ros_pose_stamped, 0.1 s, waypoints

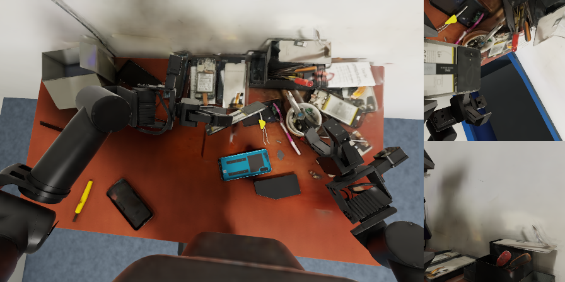R 267 -173 184, 84 55 2, 1 2 -100, 92. L 280 39 161, -2 -97 -24, -45 -21 87, 74. Camera 159 26 666, 11 9 -99, 8 -99 -9
right_pose: {position: {x: 0.2673, y: -0.1735, z: 0.1845}, orientation: {x: -0.614, y: 0.339, z: -0.335, w: 0.629}}
right_gripper: {position: 0.0917}
left_pose: {position: {x: 0.2798, y: 0.0386, z: 0.1609}, orientation: {x: 0.765, y: -0.190, z: 0.137, w: 0.600}}
left_gripper: {position: 0.0738}

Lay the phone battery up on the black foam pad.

right_pose: {position: {x: 0.2632, y: -0.2693, z: 0.1810}, orientation: {x: -0.623, y: 0.337, z: -0.337, w: 0.620}}
right_gripper: {position: 0.0925}
left_pose: {position: {x: 0.2310, y: 0.0141, z: 0.1391}, orientation: {x: 0.768, y: -0.331, z: 0.233, w: 0.496}}
left_gripper: {position: 0.0331}
